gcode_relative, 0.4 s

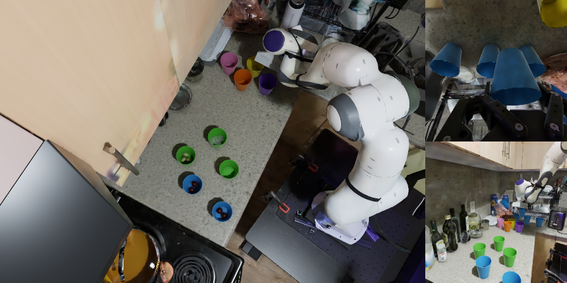R 533 -423 174, 6 -57 -82, 99 12 -1, 78. Camera 285 389 1424, 17 -22 -96, -79 -61 0

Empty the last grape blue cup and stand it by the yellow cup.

G91 G1 X-0.5 Y-0.4 Z-45.3 A0.2 B0.0 C0.1 S38.4
